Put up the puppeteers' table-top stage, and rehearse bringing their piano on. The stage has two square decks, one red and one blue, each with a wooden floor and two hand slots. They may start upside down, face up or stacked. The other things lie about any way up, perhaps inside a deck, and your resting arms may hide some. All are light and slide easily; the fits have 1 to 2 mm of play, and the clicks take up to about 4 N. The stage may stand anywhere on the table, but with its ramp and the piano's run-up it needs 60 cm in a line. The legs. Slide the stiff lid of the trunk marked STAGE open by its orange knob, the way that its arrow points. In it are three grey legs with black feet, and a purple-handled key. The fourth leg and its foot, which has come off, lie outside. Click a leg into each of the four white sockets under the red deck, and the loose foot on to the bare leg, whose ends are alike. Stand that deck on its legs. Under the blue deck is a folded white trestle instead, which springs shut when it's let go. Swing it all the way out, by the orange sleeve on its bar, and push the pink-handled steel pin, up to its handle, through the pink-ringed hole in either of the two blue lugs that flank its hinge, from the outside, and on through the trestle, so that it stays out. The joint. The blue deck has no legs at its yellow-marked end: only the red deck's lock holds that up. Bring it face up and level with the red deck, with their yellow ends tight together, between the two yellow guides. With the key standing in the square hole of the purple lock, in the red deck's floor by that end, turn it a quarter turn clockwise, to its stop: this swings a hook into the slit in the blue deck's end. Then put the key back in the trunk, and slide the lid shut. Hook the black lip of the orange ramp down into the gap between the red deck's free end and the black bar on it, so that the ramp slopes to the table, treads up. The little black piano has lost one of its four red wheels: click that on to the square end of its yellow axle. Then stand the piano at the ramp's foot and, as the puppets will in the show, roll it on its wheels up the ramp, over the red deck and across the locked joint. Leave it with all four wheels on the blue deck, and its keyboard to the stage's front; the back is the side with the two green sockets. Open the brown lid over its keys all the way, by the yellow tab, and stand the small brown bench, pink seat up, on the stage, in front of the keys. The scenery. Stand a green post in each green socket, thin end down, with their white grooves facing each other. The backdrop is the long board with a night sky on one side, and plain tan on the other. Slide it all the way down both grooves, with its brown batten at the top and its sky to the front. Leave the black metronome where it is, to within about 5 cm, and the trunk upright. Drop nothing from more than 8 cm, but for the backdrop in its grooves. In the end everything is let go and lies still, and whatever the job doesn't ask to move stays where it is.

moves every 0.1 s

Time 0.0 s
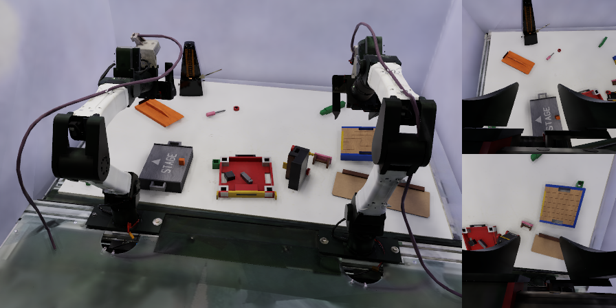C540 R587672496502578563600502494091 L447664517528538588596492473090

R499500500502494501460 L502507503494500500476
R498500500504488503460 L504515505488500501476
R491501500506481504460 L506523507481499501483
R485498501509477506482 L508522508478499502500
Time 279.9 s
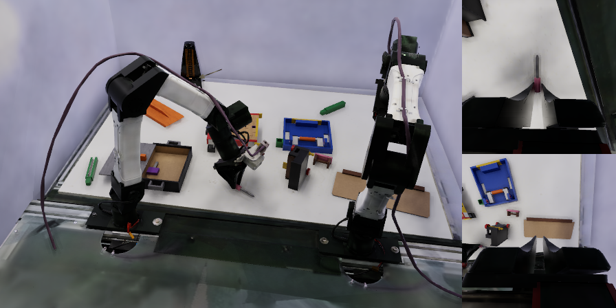C540 R601666475515582555595503470014 L505716467543585469443500418013

L511503500499503496490
L508502500500503497490
L505502501
L503501502
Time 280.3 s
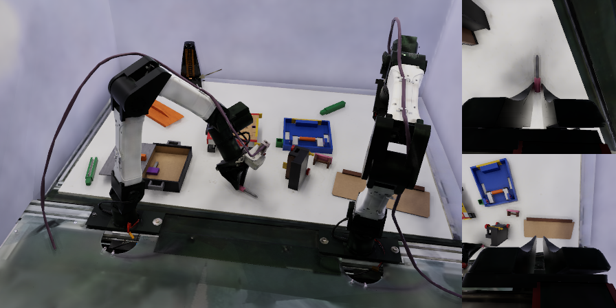C540 R601666475515582555595503470014 L507716467546582467441501419013

L501501502
L500501502
L498501503
L498501503
L498501503
L498501502
L497501502
L497501502
L497501502
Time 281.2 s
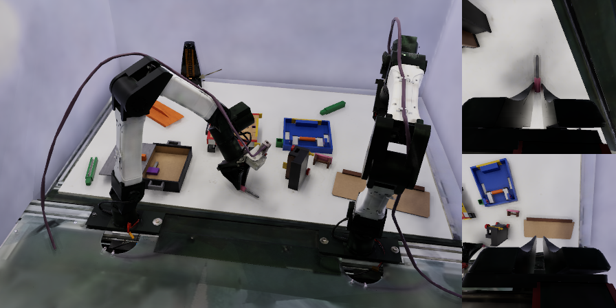C540 R601666475515582555595503470014 L508716467546582467440501420013

R500499500500501500524 L497501502501499501515
R500499500500500500524 L498501501500499501515
R501500500500500500517 L498501501500499501514
R501499500 L500498498
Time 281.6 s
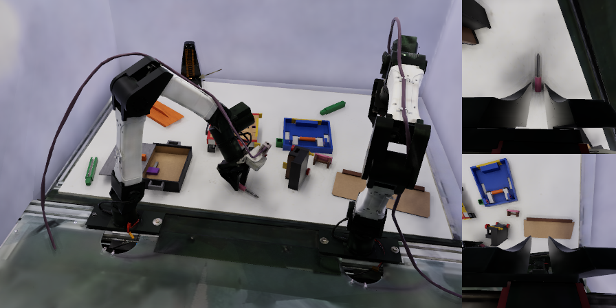C540 R601666475515582555595503470037 L507717468545584469440502420026

L499499497
L499499497
L499498497
L496490500498500499500
L493482502498501498500
L489474505498497498500
L488466509499492497500
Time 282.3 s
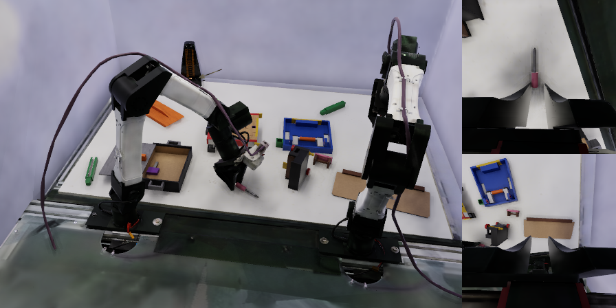C540 R601666475515582555595503470037 L504717468542584467441498419027

R499500500497495499500 L493463510500485495500
R498500500494490498500 L496464509501480494500
R491500499490484496500 L495470508500475495500
R484501498488480496500 L490478508499472497500
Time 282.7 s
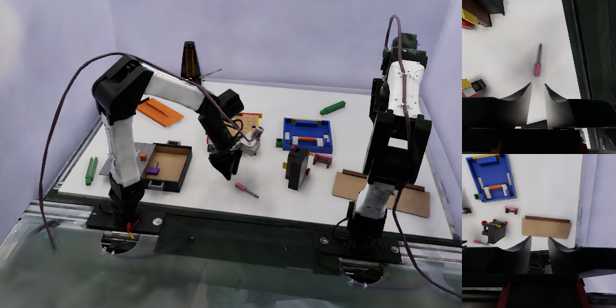C540 R601665476513585552598499478037 L501708470549584476456500410027

R469502496487478496500 L487481510500471497500
R460503494486479496500 L487480513501471496500
R465503493488484497500 L490482512501476496500
R466504492489489496500 L490481513502478496500
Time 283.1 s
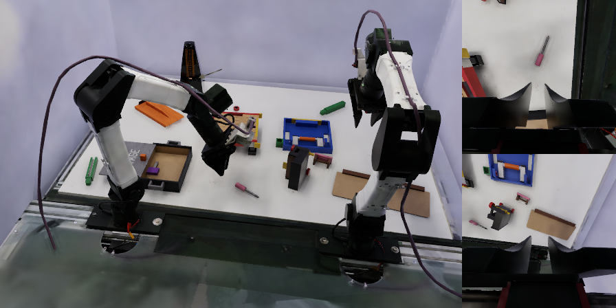C540 R589665477503589545600496501037 L496704472552584486476499403027

R467504491490492496500 L488483512501480496500
R462503492491493496500 L484483512501480496500
R459503493491493497500 L481481512502479496500
R460504493492495497500 L478480511501479496500
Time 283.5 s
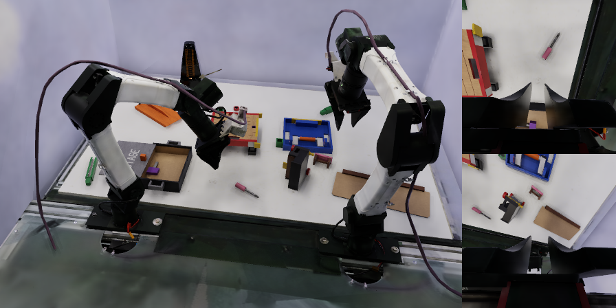C540 R574666475499593537598494518037 L490700475555583498496501400027

R461504493492496496500 L475481510501479497500
R461505493493497496500 L471481510500479498500
R461505494493498496500 L469482509499480499500
R462506495494498496500 L468482509499480499500
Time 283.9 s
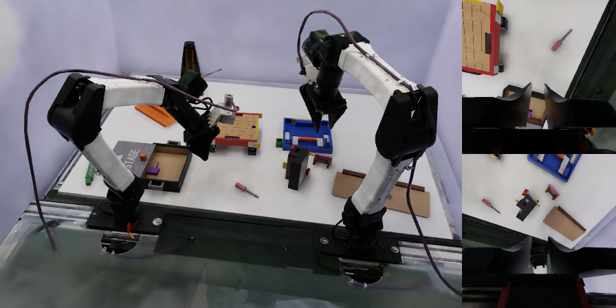C540 R560667474498595531596493529037 L482695479555583510516501401027

R462507495494498496500 L466482509499481499500
R461508495494497496500 L466479509500481498500
R462508495494497496500 L466477510501481498500
R462510495494497495500 L467475511501482498500
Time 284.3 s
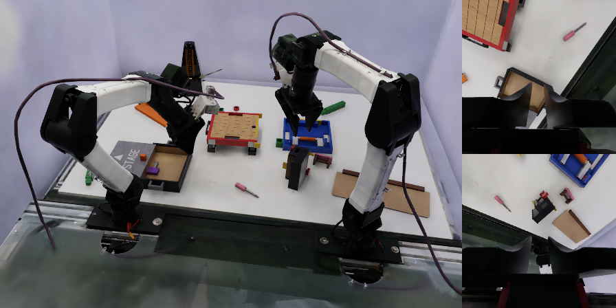C540 R545670473497597525593493537037 L470691481551584518534500406027

R462512495494497495500 L467472512502482498500
R463513495494496495500 L468471514503482498500
R464515496494496495500 L467471513503483497500
R464517496494495496500 L467471512503483498500
